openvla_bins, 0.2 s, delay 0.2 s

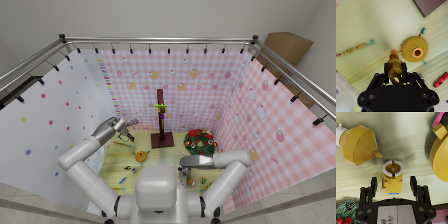R 132 475 1080, 3 54 84, -98 -14 13, 61. L -302 221 1102, 10 51 85, 85 40 -34, 22. Camera 1173, 1 -69 -72

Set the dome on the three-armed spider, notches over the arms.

128 128 128 128 128 128 227 143 153 132 114 123 133 38
